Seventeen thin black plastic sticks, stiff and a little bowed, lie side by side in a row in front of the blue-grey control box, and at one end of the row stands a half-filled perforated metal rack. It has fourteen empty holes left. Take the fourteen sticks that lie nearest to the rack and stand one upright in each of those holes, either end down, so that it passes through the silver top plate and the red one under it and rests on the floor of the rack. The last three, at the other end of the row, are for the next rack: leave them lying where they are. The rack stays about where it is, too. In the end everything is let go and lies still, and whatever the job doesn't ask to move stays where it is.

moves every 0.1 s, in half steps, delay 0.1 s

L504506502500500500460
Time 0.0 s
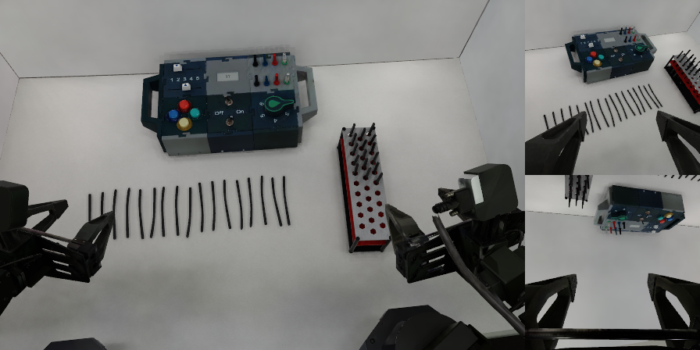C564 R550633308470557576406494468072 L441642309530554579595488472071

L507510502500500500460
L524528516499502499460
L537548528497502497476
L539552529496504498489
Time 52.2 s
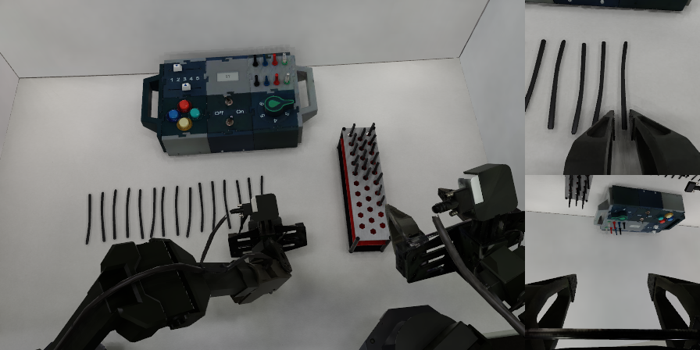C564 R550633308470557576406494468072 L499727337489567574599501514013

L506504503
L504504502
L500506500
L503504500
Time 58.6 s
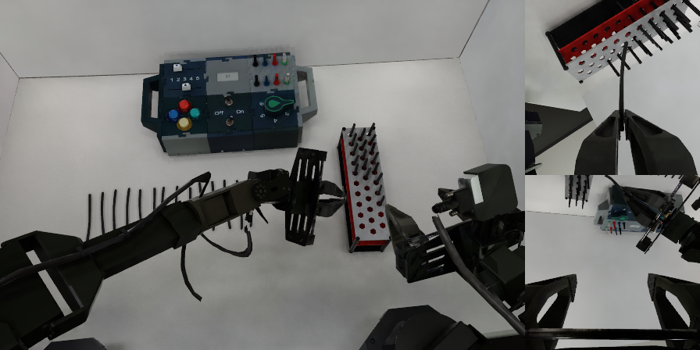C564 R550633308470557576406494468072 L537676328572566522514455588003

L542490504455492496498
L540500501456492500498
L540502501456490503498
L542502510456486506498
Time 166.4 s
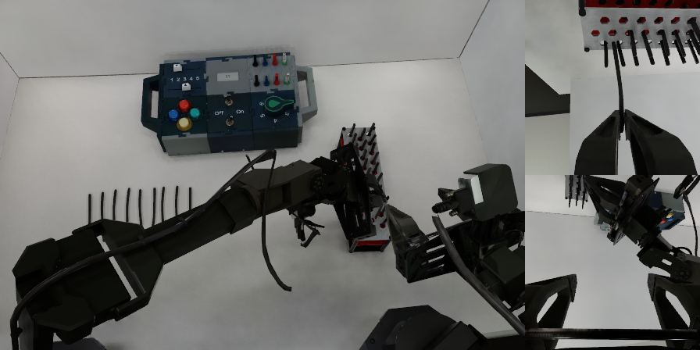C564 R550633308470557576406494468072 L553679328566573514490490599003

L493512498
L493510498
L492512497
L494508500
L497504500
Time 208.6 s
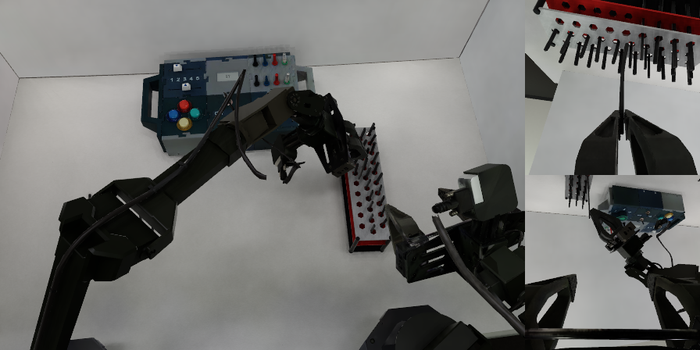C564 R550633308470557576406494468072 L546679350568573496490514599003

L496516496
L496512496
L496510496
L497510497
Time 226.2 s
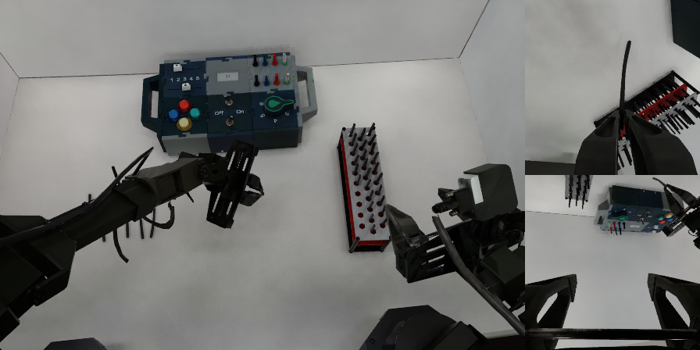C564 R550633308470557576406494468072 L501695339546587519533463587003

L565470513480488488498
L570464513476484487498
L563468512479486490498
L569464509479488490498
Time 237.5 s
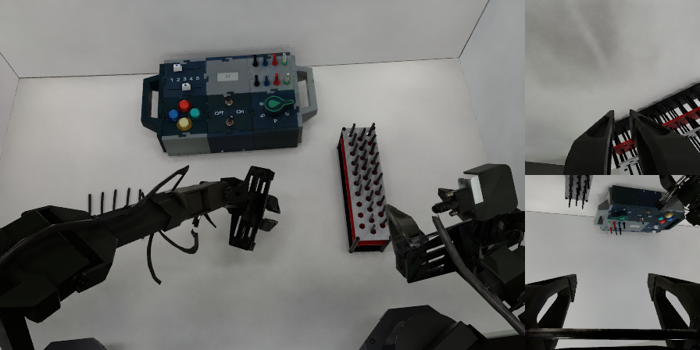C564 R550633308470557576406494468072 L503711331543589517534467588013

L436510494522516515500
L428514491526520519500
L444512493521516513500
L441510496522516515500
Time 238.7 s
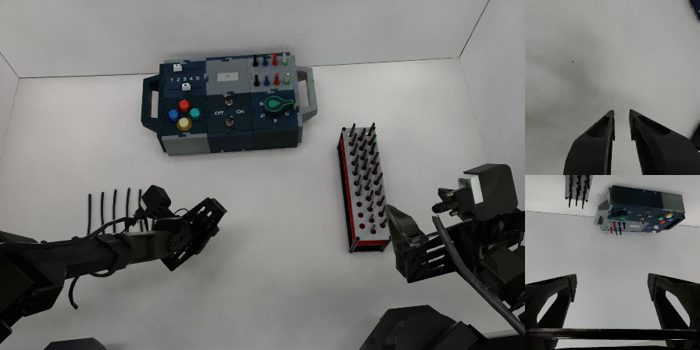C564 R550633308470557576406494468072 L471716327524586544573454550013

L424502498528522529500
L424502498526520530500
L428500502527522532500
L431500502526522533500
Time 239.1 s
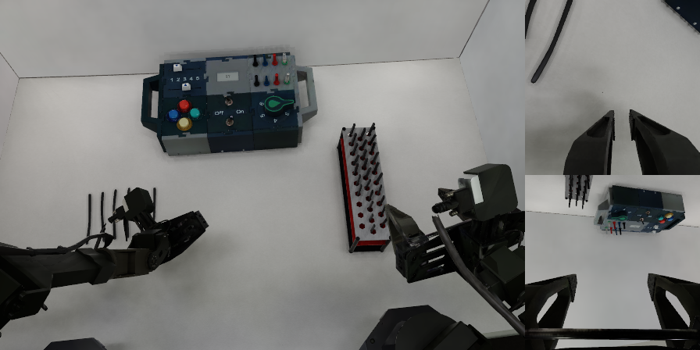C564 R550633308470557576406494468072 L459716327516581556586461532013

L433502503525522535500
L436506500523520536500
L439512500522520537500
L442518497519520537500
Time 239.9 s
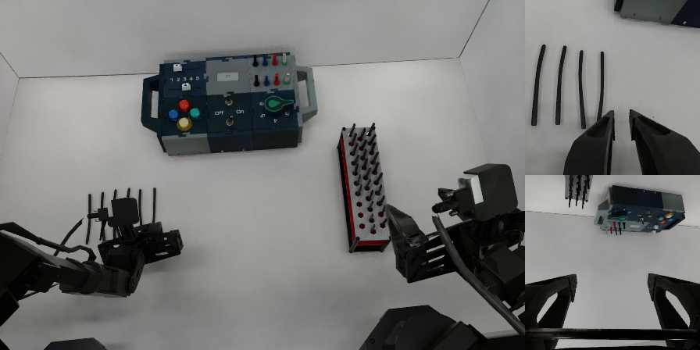C564 R550633308470557576406494468072 L443717329504569572599489505013

L472524494504508518500
L480524494500506514500
L483526494498504510500
L487528495498504507500
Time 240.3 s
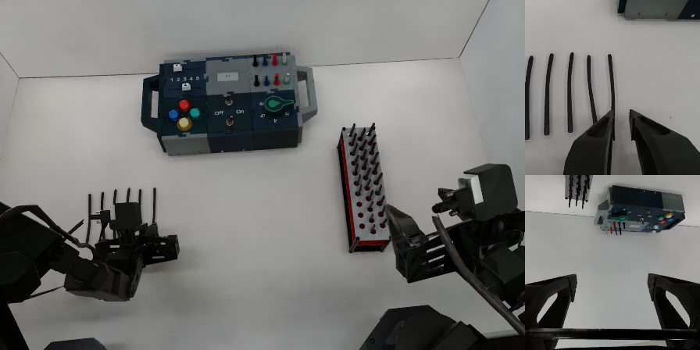C564 R550633308470557576406494468072 L441720330501567574600497501013

L490526498500502506500
L492522500500502506500
L496516498
L496510498
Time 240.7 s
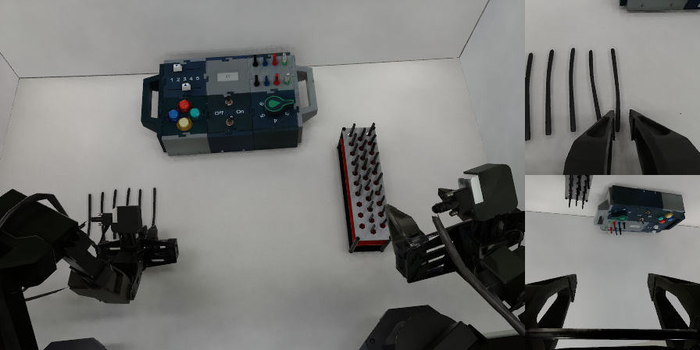C564 R550633308470557576406494468072 L440723330500567574600500500013

L496508498
L496508498
L496508498
L497508497
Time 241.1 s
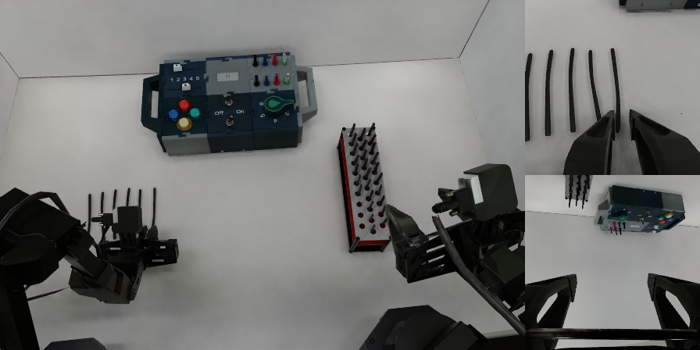C564 R550633308470557576406494468072 L440723330500567574600500500013

L496506498
L497502500
hold
hold
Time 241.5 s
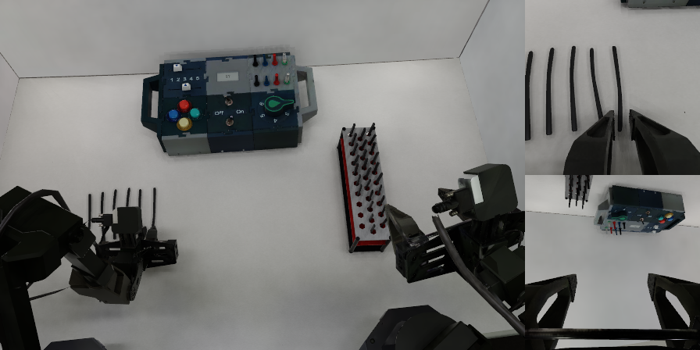C564 R550633308470557576406494468072 L439724330500567574600500500013

hold
L501508499
L503512500
L504516499
L506516500
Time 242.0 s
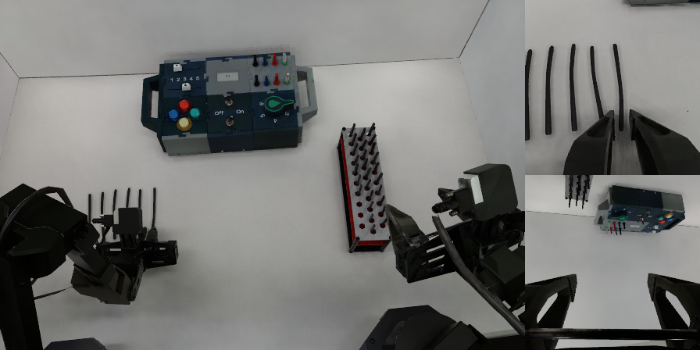C564 R550633308470557576406494468072 L439726330499567574600501500013

L504516499
L506512500
L507506499
L506506497
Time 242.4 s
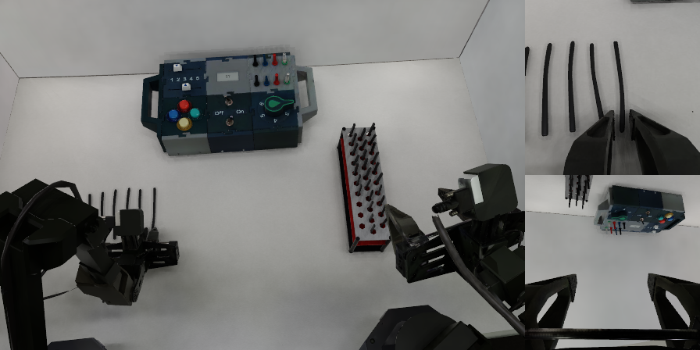C564 R550633308470557576406494468072 L439727330499566575600501500013

L506504497
L504506493
L503506494
L504504496
L506504494
L506504494
L503506494
L506506494
L503506494
L504504496
L503506494
L503506494496500498486
L506506494497502500486
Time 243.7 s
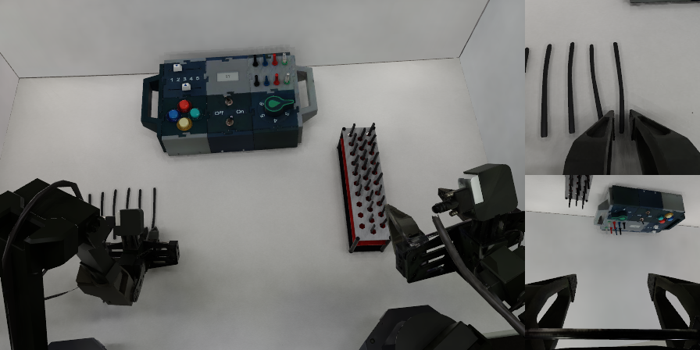C564 R550633308470557576406494468072 L439727331499566575600501501004

L506506494
L506504494
L506504494
L506504494
L506498494
L506490494
L506482494
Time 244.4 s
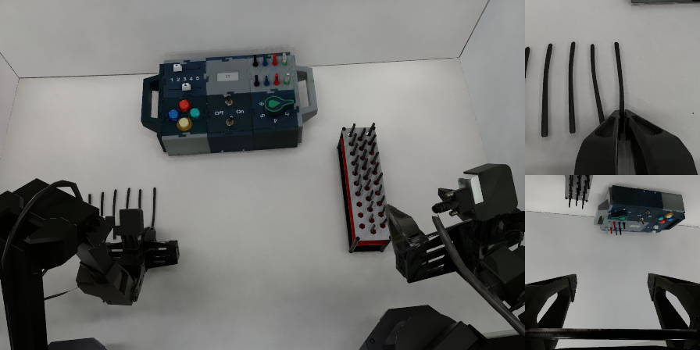C564 R550633308470557576406494468072 L439727331499567575600500501003

L504470496
L503476494
L500484494
L500492494
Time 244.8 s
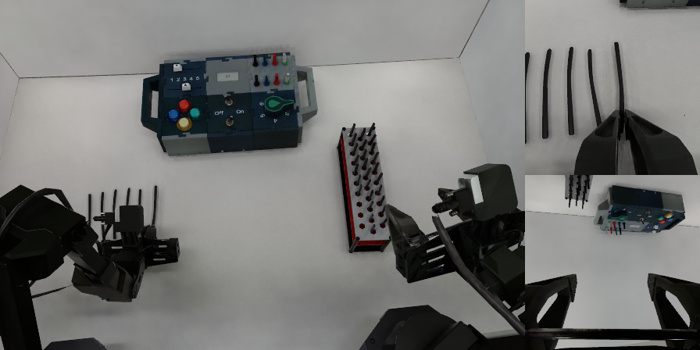C564 R550633308470557576406494468072 L440724331500567574600500500003

L500494494
L502494496
L502492496
L500494497
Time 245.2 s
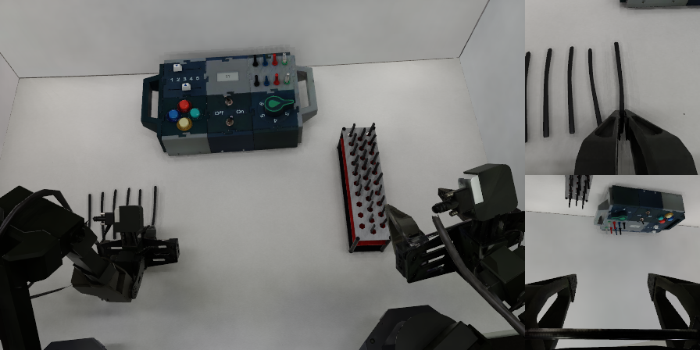C564 R550633308470557576406494468072 L440724330500567574600500500003

L500496500
hold
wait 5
L503486500499498496498
L507472499499496493498
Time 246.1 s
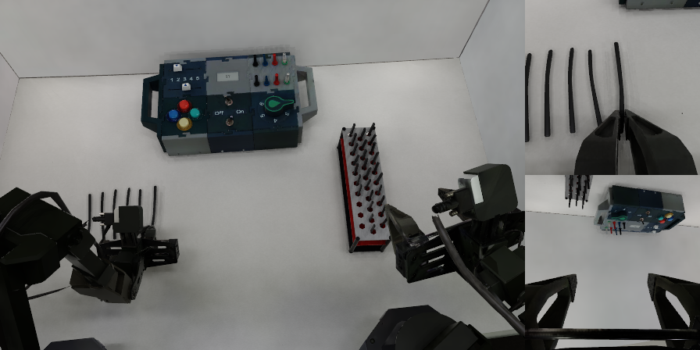C564 R550633308470557576406494468072 L440723330500567574600500499003

L524458496495492480498
L541452491492488469498
L553458489490486460498
L556468486487486460498
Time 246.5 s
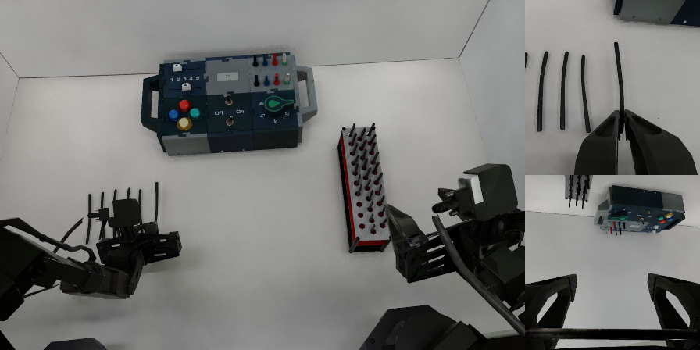C564 R550633308470557576406494468072 L446715329507569572598484507003

L557476484484486460498
L558478486483486461498
L564480489481486463498
L570480492480486464498
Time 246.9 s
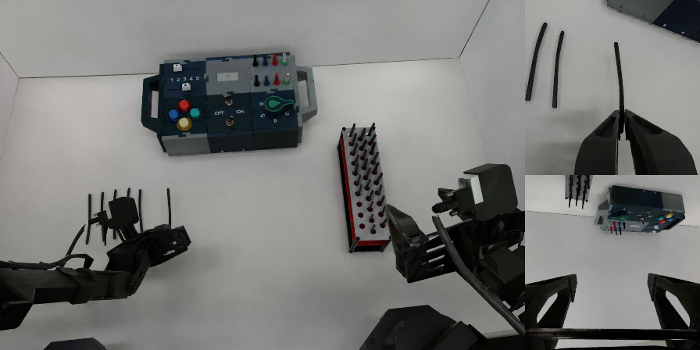C564 R550633308470557576406494468072 L454711325516574565591463519003

L574478496478484463498
L575478498478484463498
L576474502478484465498
L579472505477484467498
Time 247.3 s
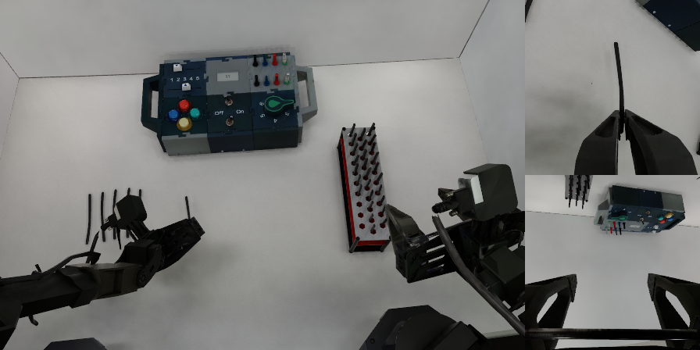C564 R550633308470557576406494468072 L466708323526578556578448536003

L585468508477484467498
L586468509477482467498
L587466511475482468498
L590464514475482468498
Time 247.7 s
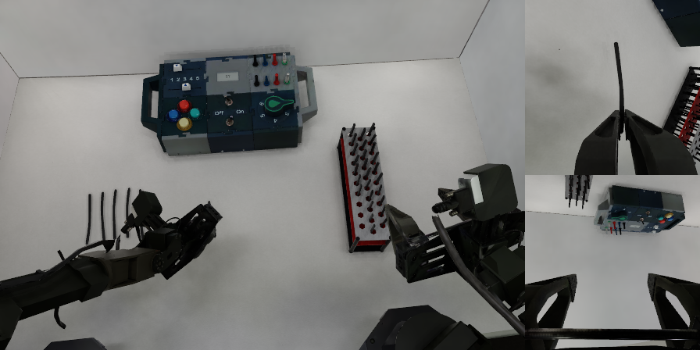C564 R550633308470557576406494468072 L479703323535580548562442553003

L565474513484490480498
L565476513482490481498
L572476515478486480498
L562480513483488483498
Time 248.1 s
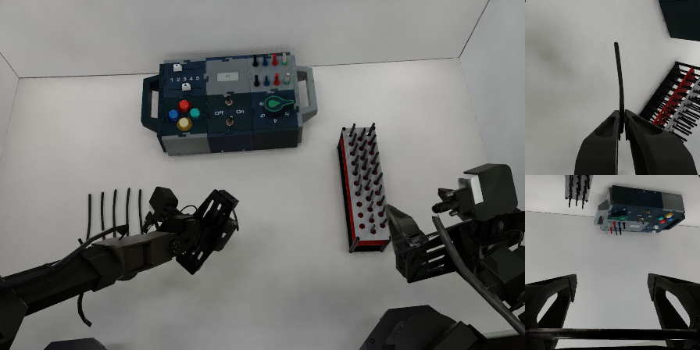C564 R550633308470557576406494468072 L490698324543581541547441566003

L566478514483490485498
L575474517481488483498
L566476517483492485498
L569474517482490484498
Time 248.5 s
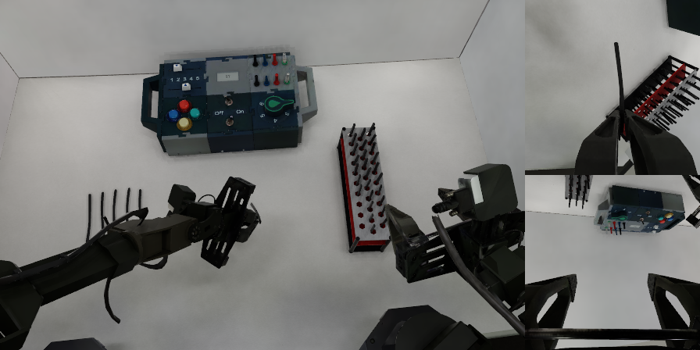C564 R550633308470557576406494468072 L500695325547581536537445575003

L574472520478484482498
L570472519479486484498
L573472516481490485498
L577470520479488484498
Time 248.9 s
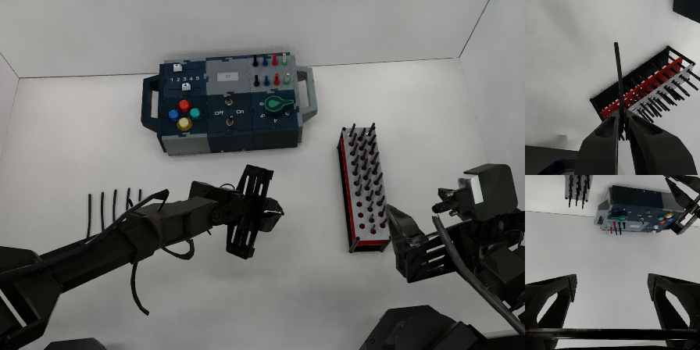C564 R550633308470557576406494468072 L510690328552580530525453585003

L576468519481488485498
L577466520481488485498
L581464522479488484498
L577464520481488485498
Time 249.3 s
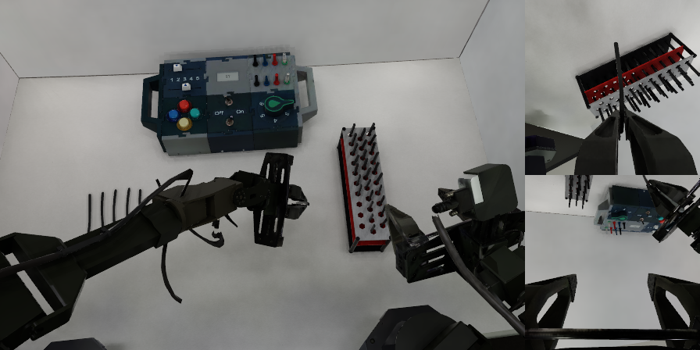C564 R550633308470557576406494468072 L522686330556579524513463592003

L579464519478486485498
L577460520476486484498
L570466519479488487498
L560470517480490488498
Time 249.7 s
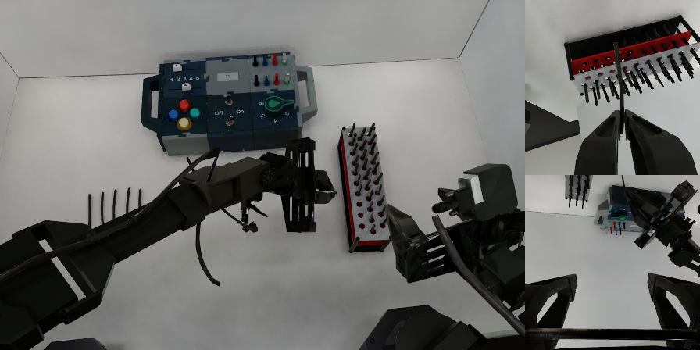C564 R550633308470557576406494468072 L533681333560578518502476597003

L555470514483490488498
L548474513488490490498
L541476511489492491498
L535478508490494493498
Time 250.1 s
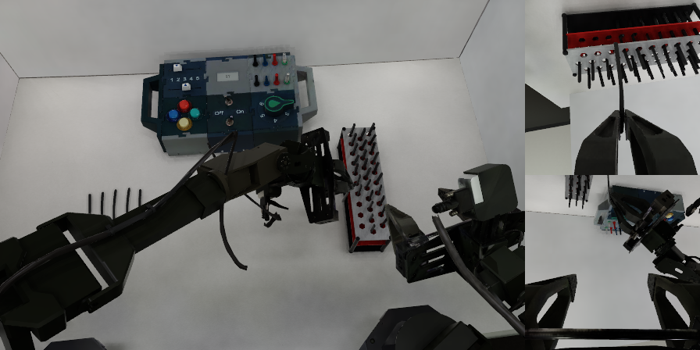C564 R550633308470557576406494468072 L540678335563576515495485599003

L530480508493496493498
L524482508497498494498
L522490506496498496498
L524492505496496496498
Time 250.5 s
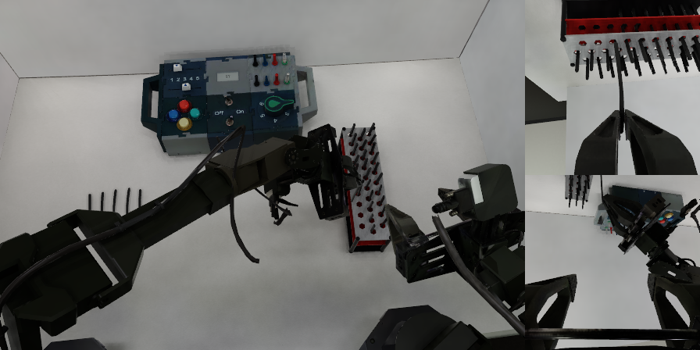C564 R550633308470557576406494468072 L543678335564576513493489599003

L527494505494496494498
L527494505494496494498
L520490506497498494498
L514488506
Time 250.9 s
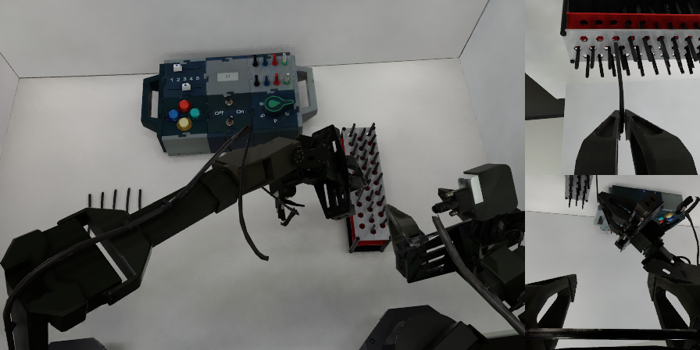C564 R550633308470557576406494468072 L545679335565575512491492599003

L513486505
L511486506
L511488506
L511486506
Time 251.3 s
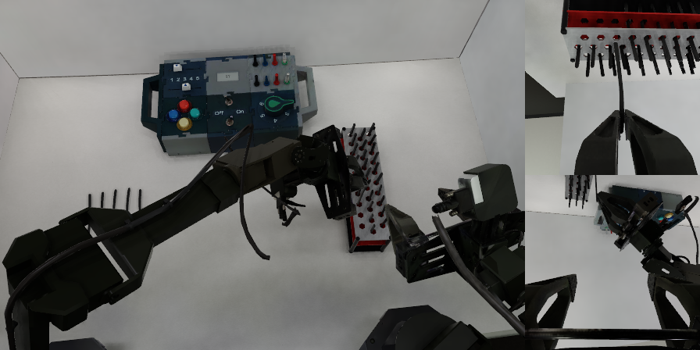C564 R550633308470557576406494468072 L545678336565575512491492599003

L508490503
L504494502
L503498500
hold
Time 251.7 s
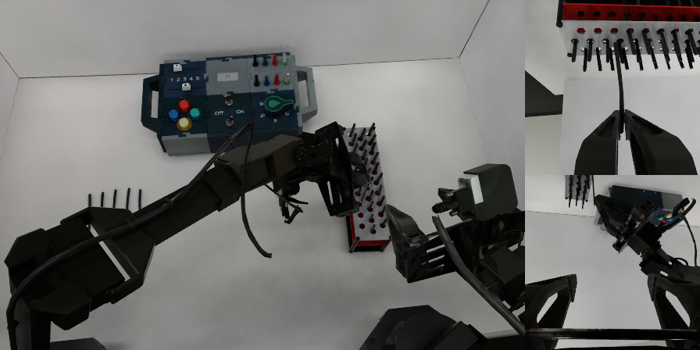C564 R550633308470557576406494468072 L546677336566574512491492599003

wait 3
L500506500
L500512500
L499516499
L497520497
L494522497
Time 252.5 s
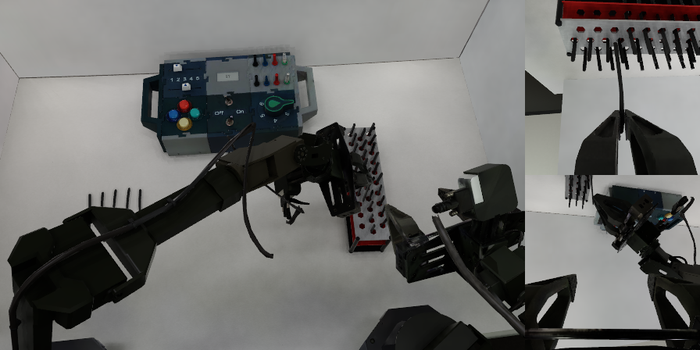C564 R550633308470557576406494468072 L547678336567573513490492599003

L493524496
L493520496
L493516496
L493512496
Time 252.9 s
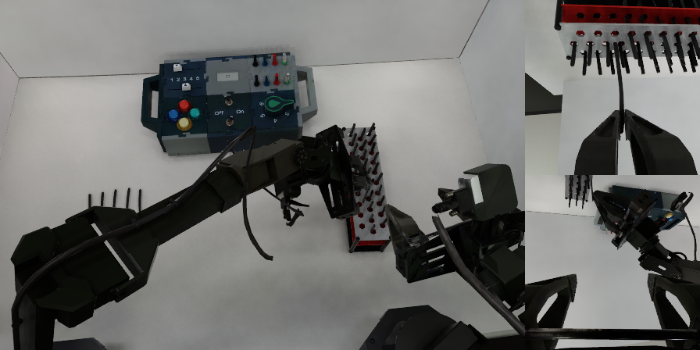C564 R550633308470557576406494468072 L547680336567573512490492599003

L494514497
L493514496
L494510497
L494508497
L497504500
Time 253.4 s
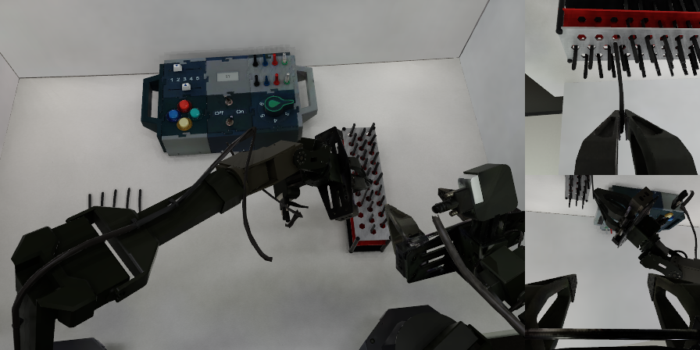C564 R550633308470557576406494468072 L546681336566574512490492599003

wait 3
L499504501
L499508501
L499516501
L500518500
